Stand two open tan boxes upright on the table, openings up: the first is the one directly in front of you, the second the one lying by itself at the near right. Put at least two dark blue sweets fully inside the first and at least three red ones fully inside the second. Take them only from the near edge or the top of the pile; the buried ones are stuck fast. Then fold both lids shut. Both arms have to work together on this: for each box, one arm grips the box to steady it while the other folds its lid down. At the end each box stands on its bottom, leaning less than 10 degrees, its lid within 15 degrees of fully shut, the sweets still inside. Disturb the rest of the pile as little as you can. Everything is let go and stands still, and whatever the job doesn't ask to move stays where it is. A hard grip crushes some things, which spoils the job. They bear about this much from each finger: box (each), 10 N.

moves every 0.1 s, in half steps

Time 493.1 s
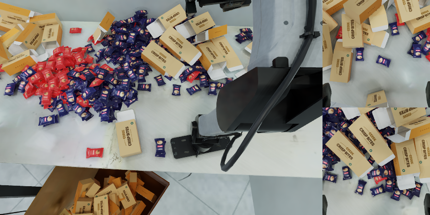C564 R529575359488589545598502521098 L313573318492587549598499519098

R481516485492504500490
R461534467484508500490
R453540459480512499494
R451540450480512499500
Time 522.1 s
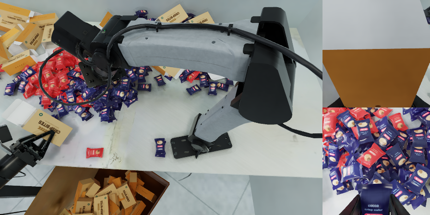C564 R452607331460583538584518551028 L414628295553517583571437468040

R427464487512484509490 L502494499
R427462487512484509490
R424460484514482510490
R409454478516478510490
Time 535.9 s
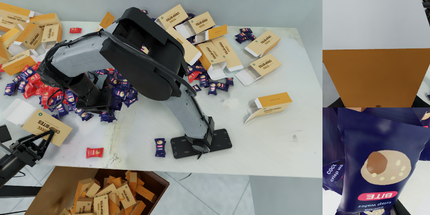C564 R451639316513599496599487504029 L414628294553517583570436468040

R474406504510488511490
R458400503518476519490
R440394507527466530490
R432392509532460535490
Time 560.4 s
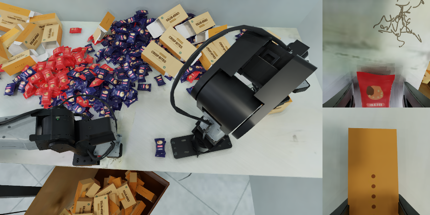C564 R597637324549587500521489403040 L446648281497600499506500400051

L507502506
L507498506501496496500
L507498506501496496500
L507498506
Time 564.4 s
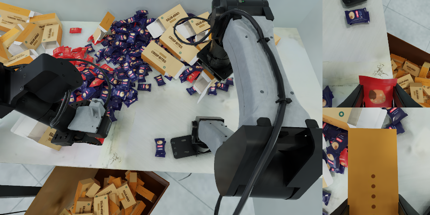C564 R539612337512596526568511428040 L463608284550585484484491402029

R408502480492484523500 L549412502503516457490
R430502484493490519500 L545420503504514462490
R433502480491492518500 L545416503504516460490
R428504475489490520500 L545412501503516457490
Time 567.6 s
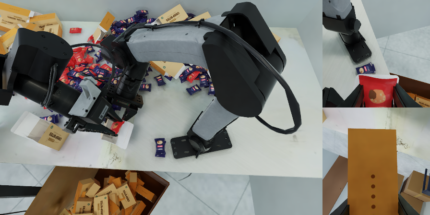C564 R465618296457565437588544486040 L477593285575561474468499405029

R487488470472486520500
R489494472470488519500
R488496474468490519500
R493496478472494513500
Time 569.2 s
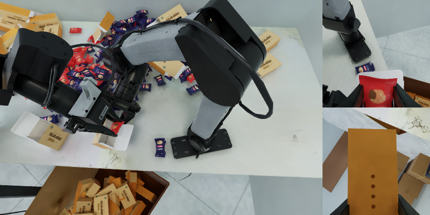C564 R462617291455547424584552483040 L476593285575562474468499405029

hold
hold
L493524502502500501490
L486548505504500501490
L474570504508502517490
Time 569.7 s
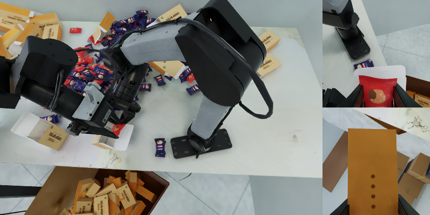C564 R462617291456547424584551483040 L475600285572564473468497405029

L462564503513502530490
L477526509516500525490
L487520511515500522490
L489522510511498520490
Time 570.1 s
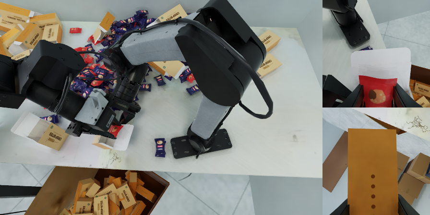C564 R462617291456547424584551483040 L473603286566571476467499406029

L487524503507500514490
L486520498505500512490
L490514499504500507490
L492512500505498505517
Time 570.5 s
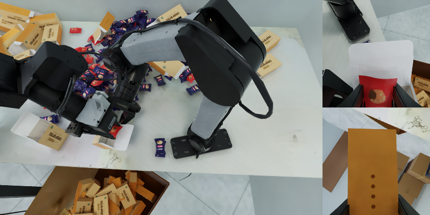C564 R462617291456547424584551483040 L472604286563574478467499406030

L496508499503498505517
L496506499501500502513
L497504503
L497502505
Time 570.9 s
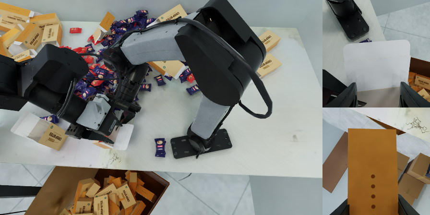C564 R462617292455548424584551483040 L472605286562575478467500406045

L498504501
hold
hold
L476474504497498503500
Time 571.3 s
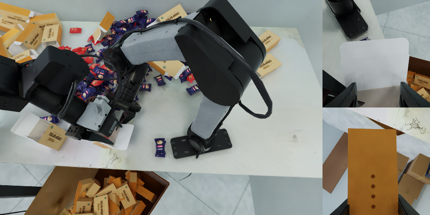C564 R463617292456548424584551483040 L472606285562576478467500406045

L454446509496496507500
L439430519493484513500
L430412529491470512500
L429420535490458514500
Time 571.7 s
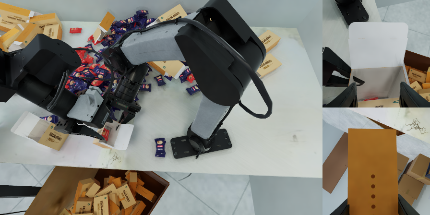C564 R462617292455548424584551483040 L465602288557580479474494404045

L431434534488452513500
L438450533488448515506
L437466537487446517506
L434482541487446519500
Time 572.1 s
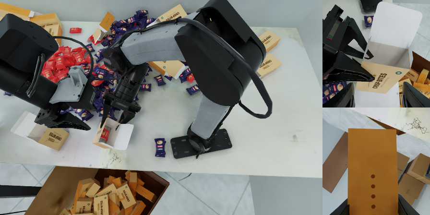C564 R462617292455548424584551483040 L458597293555583487494489401050

L431490542485446519500
L428494545487446519500
L428494547487444517500
L425496549487446517500
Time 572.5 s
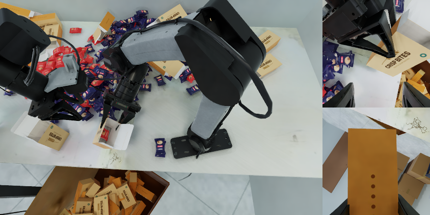C564 R462617292455548424584551483040 L447600300546588495523482404050

L423498548487446517500
L423500550489446518500
L419504549489446518500
L417506549489446518500
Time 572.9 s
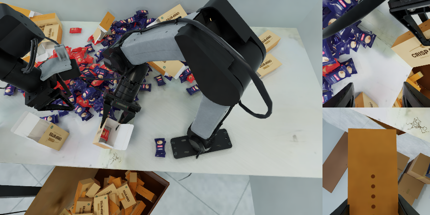C564 R462617292455548424584551483040 L437604309538593500548480415050

L415506548489446518500
L416506546491444518500
L417506542491444518500
L418506538491444518500
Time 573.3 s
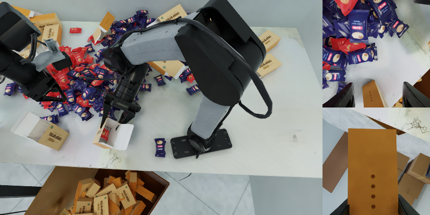C564 R462617292455548424584551483040 L426609316528596502570481431050

L418506537491446518500
L419506535491444518500
L420510531491444520500
L421512527491444520500
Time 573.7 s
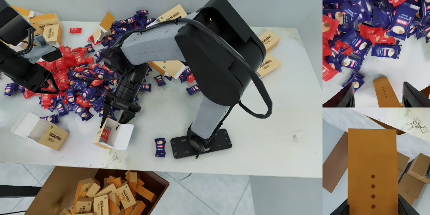C564 R462617292455548424584551483040 L416611323520598504586485452050

L423516527490444522500
L423522525490444522500
L425528526488444524500
L429536527488446522500
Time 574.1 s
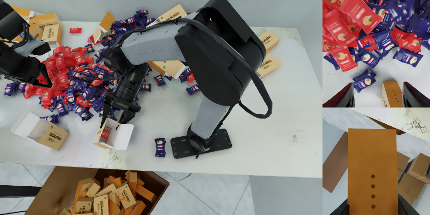C564 R462617292455548424584551483040 L406614328512599505597490476050

L438540525489450520500
L449532520492460516500
L460530510492470514500
L470532505493480513500
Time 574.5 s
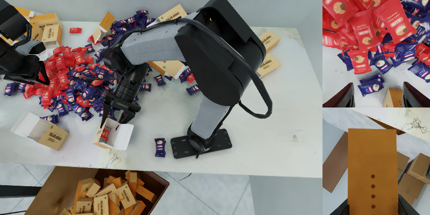C564 R462617292455548424584551483040 L400618331506600503600494493050

L473532499493486513500
L477530500493488511500
L479526503496488509500
L478524505496490507500
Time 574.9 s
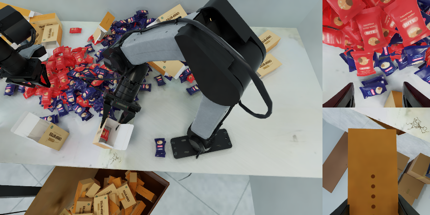C564 R462617292455548424584551483040 L399622331504600501600496497050

L478526505496490507500
L478524505496490507500
L483518502496492507500
L485512500498494508500
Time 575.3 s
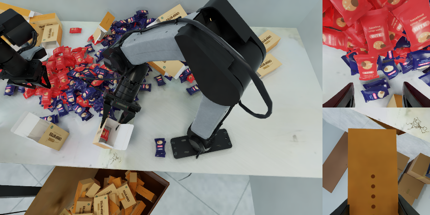C564 R462617292455548424584551483040 L398624332503600500600497499050

L485510500498494508500
L486508498498494508500
L486508498496494507500
L486508498496494507500
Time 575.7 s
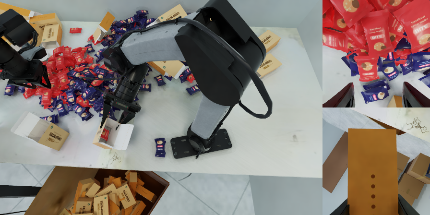C564 R462617292455548424584551483040 L398624332503600501600497499050

L488506497496496507500
L488504497497498505500
L492498498
L496496501
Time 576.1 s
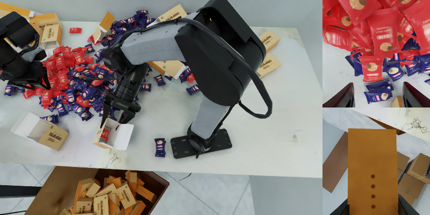C564 R462617292455548424584551483040 L396626332500600499600500501050

L500496500
L502496501
L503496503
L503496503
L503496503
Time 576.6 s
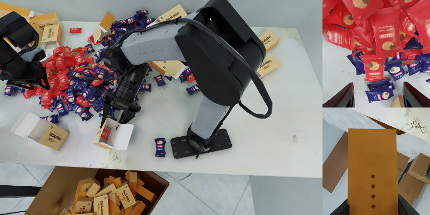C564 R462617292455548424584551483040 L396625331499600499600501501050

L503498503
hold
hold
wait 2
L501522504503498497500
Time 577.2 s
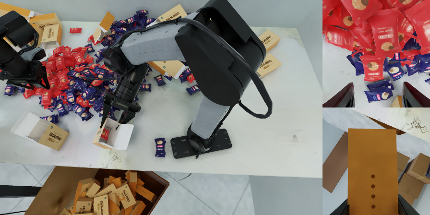C564 R462617292455548424584551483040 L396625332500600499600500501050

L502538509505496495500
L499548510505496495500
L498544508505494497500
L500534508505494495500
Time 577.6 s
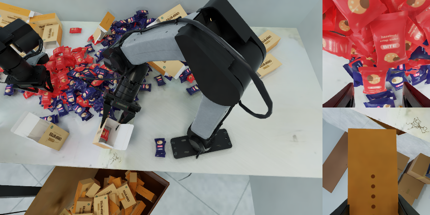C564 R462617292455548424584551483040 L396632332500600500600500502050

L497530503503496497500
L496526499
L496520499
L497520497500496500500
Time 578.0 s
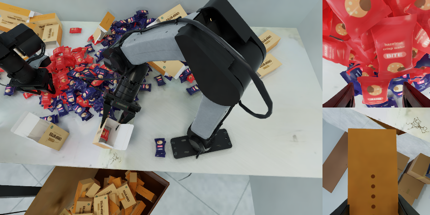C564 R462617292455548424584551483040 L395635333501600500600499503050

L493520494
L492522492498498501500
L490522489
L494514492
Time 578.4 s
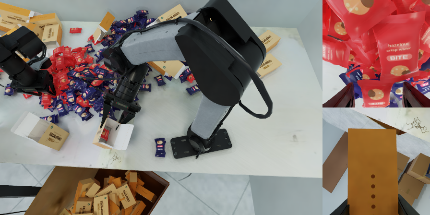C564 R462617292455548424584551483040 L395637332500600500600500503050

L495512495
L495510495
L495510495
L493510494
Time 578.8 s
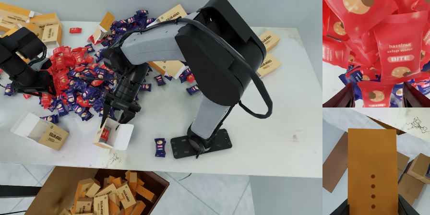C564 R462617292455548424584551483040 L395637332500600500600500503050

L495508495
L499502498
hold
L500498500500498500470
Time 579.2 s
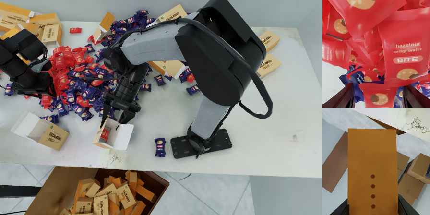C564 R462617292455548424584551483040 L394638331500600499600500504044

L500498500500498500470
L500498500500498500483
L500498500500500500492
L500498500500500500492
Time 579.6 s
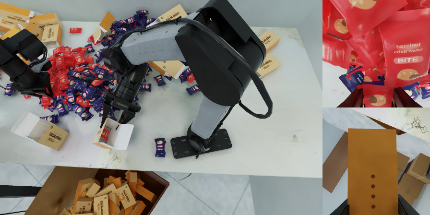C564 R462617292455548424584551483040 L394638331500600499600500505029

L500498500500500500492
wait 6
L499462498498502499490
L498428493
L510408484504518493490
L521404474510532486490
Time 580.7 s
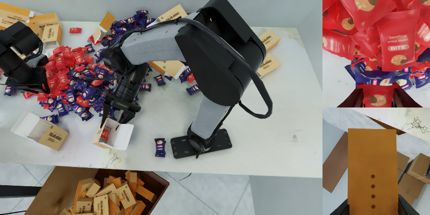C564 R462617292455548424584551483040 L394631331500600500600500503029

L531414459511546480490
L545426456512552478490
L556444451510558478490
L562456452508560477490
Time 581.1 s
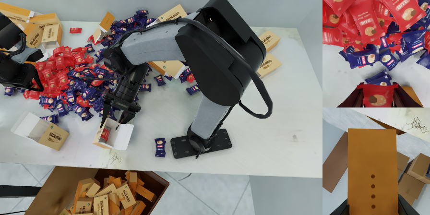C564 R462617292455548424584551483040 L398620327508599506598493484029

L569458456510558476490
L575454460513558474490
L583448460513556472490
L589444461514556471490
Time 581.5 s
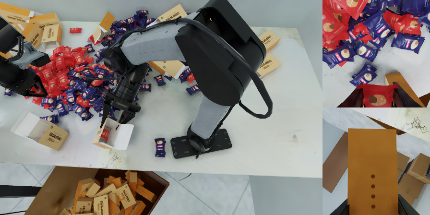C564 R462617292455548424584551483040 L408616320518598504589485456029

L593440466516554469490
L601432470519552466490
L582438478516540471490
L583438476516538471490
